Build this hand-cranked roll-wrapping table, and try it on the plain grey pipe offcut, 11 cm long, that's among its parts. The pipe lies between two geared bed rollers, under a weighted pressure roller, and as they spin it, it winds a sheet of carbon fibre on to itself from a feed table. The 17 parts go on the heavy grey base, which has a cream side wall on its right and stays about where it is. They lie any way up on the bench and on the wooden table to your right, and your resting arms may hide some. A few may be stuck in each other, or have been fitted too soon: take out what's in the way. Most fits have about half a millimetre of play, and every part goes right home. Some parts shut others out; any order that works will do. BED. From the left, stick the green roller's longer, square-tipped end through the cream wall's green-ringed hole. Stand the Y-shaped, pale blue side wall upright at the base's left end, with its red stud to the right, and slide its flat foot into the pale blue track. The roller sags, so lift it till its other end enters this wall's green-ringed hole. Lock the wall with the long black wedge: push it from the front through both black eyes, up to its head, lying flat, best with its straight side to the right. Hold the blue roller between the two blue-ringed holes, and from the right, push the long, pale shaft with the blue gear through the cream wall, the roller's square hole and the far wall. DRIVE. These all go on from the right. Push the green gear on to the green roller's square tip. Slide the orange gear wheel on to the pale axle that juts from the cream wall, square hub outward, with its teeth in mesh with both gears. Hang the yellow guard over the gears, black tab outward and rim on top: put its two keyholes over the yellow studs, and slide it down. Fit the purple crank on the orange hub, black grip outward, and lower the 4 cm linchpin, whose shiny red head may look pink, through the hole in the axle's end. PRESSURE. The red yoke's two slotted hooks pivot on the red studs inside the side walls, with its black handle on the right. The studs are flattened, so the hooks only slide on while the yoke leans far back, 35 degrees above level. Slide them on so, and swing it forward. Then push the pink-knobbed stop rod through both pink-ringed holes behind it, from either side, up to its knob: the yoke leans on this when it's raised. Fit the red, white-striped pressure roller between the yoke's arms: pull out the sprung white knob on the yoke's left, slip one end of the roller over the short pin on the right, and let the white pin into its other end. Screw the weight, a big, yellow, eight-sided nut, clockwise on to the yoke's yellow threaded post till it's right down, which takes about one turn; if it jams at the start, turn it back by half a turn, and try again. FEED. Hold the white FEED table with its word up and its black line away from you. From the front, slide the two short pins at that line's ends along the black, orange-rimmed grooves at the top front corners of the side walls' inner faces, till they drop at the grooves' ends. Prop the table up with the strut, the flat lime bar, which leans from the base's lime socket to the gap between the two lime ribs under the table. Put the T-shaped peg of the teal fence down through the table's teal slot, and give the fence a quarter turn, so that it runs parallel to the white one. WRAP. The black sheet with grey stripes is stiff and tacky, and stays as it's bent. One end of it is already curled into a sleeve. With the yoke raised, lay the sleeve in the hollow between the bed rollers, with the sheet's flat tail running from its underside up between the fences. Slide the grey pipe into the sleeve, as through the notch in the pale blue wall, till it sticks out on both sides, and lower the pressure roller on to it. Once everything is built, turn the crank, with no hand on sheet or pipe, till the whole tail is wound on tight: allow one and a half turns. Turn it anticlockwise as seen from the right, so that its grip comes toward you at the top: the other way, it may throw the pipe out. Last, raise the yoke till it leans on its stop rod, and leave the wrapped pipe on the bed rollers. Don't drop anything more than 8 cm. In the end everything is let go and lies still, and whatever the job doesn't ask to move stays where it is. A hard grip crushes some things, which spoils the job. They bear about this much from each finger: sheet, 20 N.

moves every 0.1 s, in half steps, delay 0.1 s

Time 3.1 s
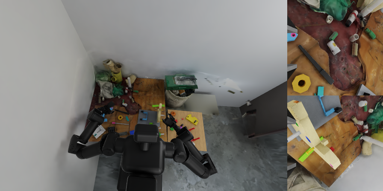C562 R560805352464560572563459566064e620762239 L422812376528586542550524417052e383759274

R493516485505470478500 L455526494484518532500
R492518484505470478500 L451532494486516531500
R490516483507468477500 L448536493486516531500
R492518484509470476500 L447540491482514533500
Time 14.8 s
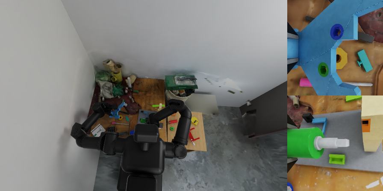C562 R513825350481586548490546412043e579721341 L422835371525597496499496400032e384758295

R500498566508502498490e508510498 L557498504500502476490
R512512550e518520496 L560498505501504473490
R521530532 L569500506501504469490
R524528519 L555502505500502476490
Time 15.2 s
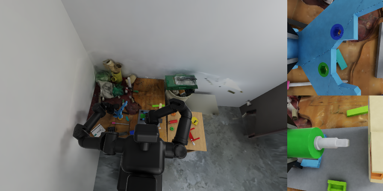C562 R514827361481584551490550414043e580722341 L436835371544590494496496400032e387763295

R515514508 L555502505500500476490
R505504502 L568500508502502471490
Re514518496 L555502505500502476490
Re515520495 L554502506500502476490
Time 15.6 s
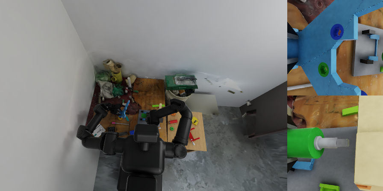C562 R516829362482584551490550414043e581724340 L447835372558581494494497400032e392770295

L569502506500504471490
L559502503500502476490
L554502503500502476490
L557502504500502476490
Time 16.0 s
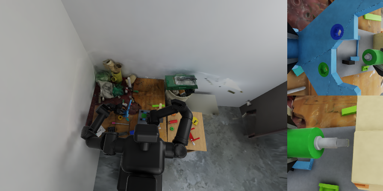C562 R516829362482584551489549414043e583726340 L458836373572570493492499400032e398776297

Re512516497 L556502503500502476490
Re514518496 L534500502500502485490
L527502501499502489490
L530498504500502487490
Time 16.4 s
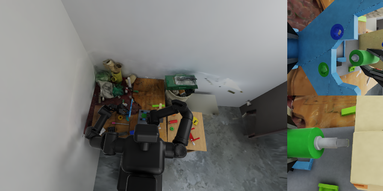C562 R516829362482584551489549414043e584728340 L466836373579561492490500400032e403780298

L531500501499502487490
L525500502499502489490
L522498501500502491490
L518500501499500494490
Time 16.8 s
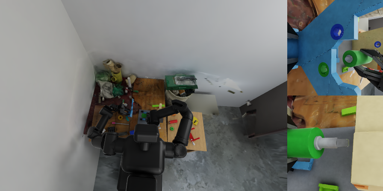C562 R516829362482584551489550414043e584728339 L471837373583555491489500401032e406782299

Re509514496 L518498501499500494490
Re511516495 L518498501501502493490
L516498501501502493490
L516498501499500494490
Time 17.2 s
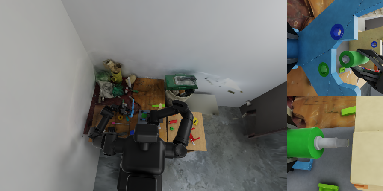C562 R516829362482584551489550414043e585730339 L473837373585552491489500401032e408784299

L512498501
L509498500
L504498500
L504498500
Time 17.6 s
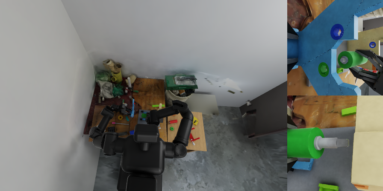C562 R516829362482584551489550414043e585730339 L474837373586551491489500401032e409784300

L506498499
L506498499
L504498500
hold
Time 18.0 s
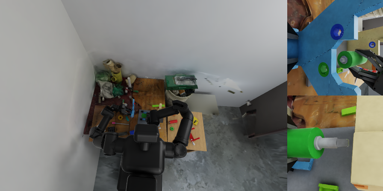C562 R516829362482584551489550414043e586730339 L474837373586551491489500401032e409784300

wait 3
R498498496502498504490
R497498495503496505490
R509500491
R517502494
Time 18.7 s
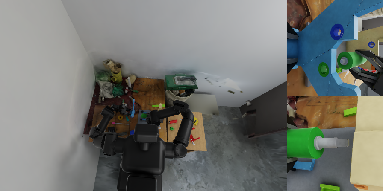C562 R516829361479583551490550414043e587730338 L474837373586550491489500401032e409784300

R514500498
R512500501
R512500501
R509500500
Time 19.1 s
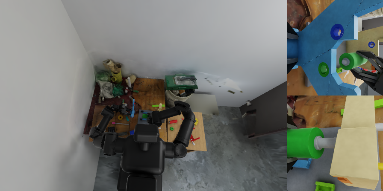C562 R519829361479583551490550414043e590730337 L474837373586550491489500401032e409784300

R509498500
R511498499
R512500501
R506500499
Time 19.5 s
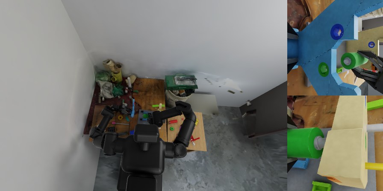C562 R521829361479583551490550414043e591729337 L474837373586550491489500401032e409784300

hold
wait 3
R511500499
R517500499
R522500499
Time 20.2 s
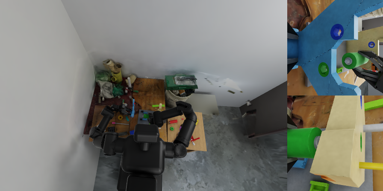C562 R523829361479583551489550414043e593729336 L474837373586550491489500401032e409784300

R521500497
R521500497
R516500497
R513500499
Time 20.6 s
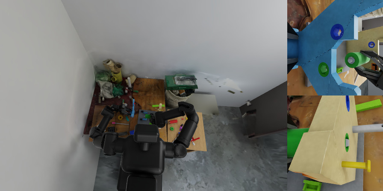C562 R526829360479583552489550414043e596728335 L474837373586550491489500401032e409784300

R513502499
R513500499
R513500499
R508500498
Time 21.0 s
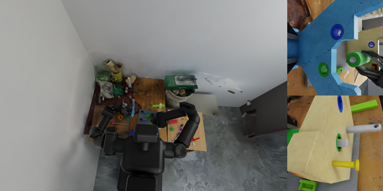C562 R529829360479583551489550414043e598728334 L474837373586550491489500401032e409784300

R504500500
hold
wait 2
L527506496
L549512491
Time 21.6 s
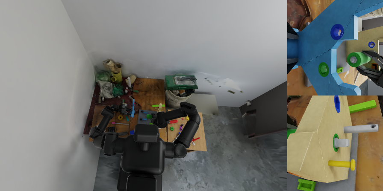C562 R529829360479583551489550414043e599727333 L476837374586551491490500401032e410785300

L555512485
L529508491
L523508494502500499490
L526508494
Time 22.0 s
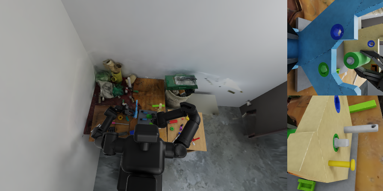C562 R529829360479583551489550414043e599727333 L484839372586550492490501401032e412787299

L529508491
L521506493
L515506495
L514504496
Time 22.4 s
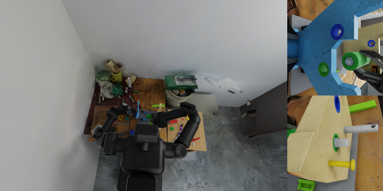C562 R529829360479583551490550414043e599727333 L488840371586550492490501401032e414788299

L514504496
L512504497
L512504497
L510502498
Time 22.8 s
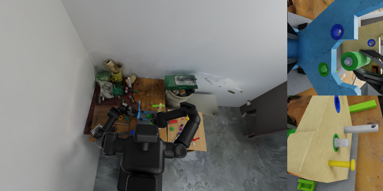C562 R529829360479583551490550414043e599727333 L491841371586550492490501401032e415789299

L508502498
L504500498
hold
hold
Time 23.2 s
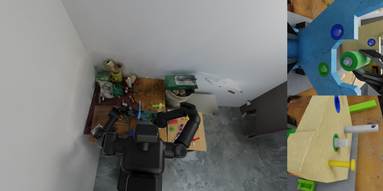C562 R529829360479583551490550414043e599727333 L492841370586550492489501401032e416789299

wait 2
L513506499
R500502500 L523508498
L531508496
L526508499497502499490
